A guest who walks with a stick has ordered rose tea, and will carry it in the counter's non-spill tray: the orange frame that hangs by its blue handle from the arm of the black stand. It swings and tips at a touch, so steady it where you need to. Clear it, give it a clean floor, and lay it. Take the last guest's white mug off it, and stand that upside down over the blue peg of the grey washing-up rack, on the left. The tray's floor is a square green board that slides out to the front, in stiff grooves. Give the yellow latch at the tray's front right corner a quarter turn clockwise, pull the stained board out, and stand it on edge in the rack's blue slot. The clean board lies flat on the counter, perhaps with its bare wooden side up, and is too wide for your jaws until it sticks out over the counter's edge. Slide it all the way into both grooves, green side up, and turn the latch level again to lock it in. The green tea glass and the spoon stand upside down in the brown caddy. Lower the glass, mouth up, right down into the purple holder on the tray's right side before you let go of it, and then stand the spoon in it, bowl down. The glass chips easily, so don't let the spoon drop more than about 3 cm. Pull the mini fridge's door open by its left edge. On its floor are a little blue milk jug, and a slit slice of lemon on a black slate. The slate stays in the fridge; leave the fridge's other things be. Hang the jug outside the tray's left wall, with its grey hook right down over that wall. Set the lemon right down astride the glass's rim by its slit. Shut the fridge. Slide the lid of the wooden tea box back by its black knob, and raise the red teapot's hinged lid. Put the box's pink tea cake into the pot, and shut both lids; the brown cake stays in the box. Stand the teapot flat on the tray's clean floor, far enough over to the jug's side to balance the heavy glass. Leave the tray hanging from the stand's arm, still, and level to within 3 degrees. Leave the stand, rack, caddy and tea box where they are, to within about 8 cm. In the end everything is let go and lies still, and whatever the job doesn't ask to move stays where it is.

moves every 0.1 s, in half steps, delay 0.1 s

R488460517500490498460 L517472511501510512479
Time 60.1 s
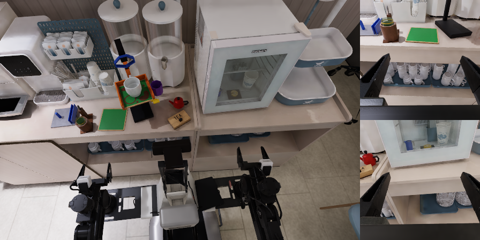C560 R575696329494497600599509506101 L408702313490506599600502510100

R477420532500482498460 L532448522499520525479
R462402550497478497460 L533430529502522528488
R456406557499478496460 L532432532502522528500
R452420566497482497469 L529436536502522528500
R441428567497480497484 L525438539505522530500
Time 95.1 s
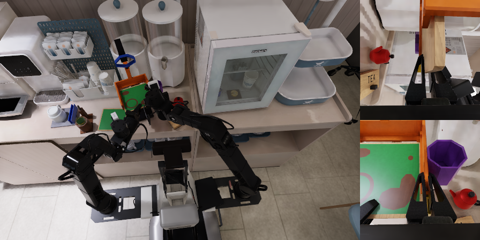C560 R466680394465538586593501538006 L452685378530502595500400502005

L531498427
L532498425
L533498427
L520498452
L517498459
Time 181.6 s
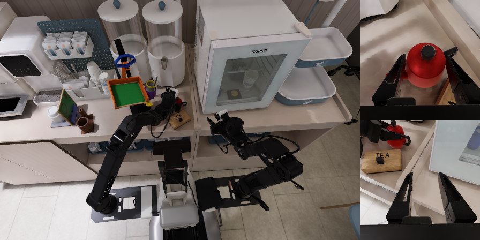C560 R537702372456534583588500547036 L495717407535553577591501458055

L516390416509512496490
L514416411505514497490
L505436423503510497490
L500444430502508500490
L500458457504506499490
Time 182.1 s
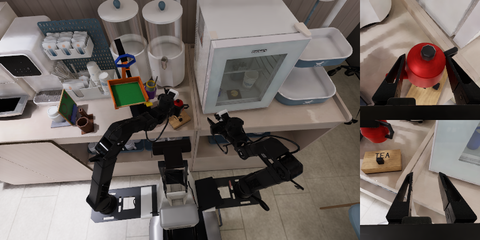C560 R537702372456534583588500547036 L496701390542552574587501450055

L502454454505508497490
L495454444503508497490
L492448428503508497490
L500452453505506495490
L493460452505506497490
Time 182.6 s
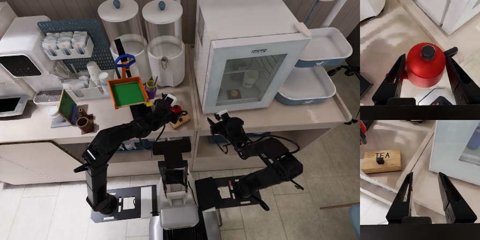C560 R537702372456534583588500547036 L495694377545553572584502445055

L485468442504508499490
L481462426504510499490
L492464455505508495490
L486470456503508495490
L475478446502508500490
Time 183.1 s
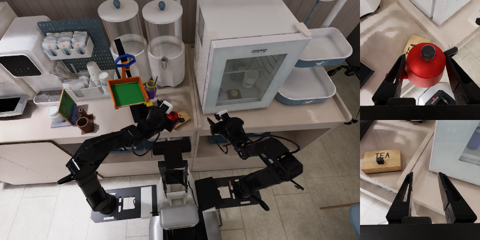C560 R537702372456534583588500547036 L491690365549554569580503441055

L466474430502510500490
L482472455505508497490
L476480458503508497490
L465488453500508500490
L452486441500510502490
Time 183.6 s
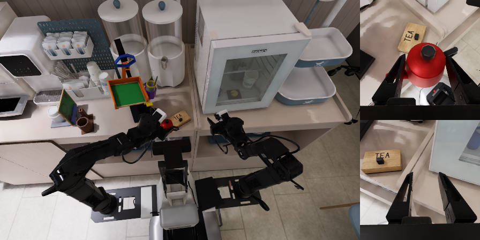C560 R537702372456534583588500547036 L483690353551556565576505436055

L471478464504506499490
L463488474502506500490
L451496472500510500490
L433500466500508502490
L430498479500506502490
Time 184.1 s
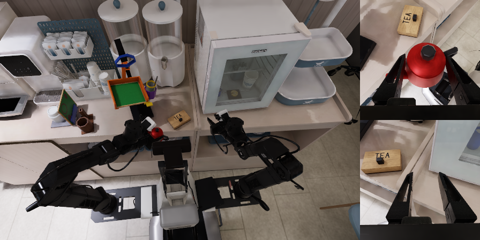C560 R537702372456534583588500547036 L472690343554560559571506429055

L426502490500506502490
L424506499500504502490
L424504507500502498490
L424500517
L421498524503498495490
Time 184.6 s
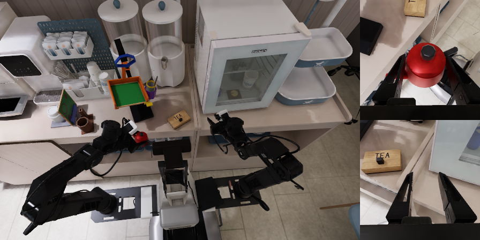C560 R537702372456534583588500547036 L455694341556563553565505424055

L452494515505496497490
L453492519507494494490
L446490525508498490490
L426492535510492490490
L452496523505494495490
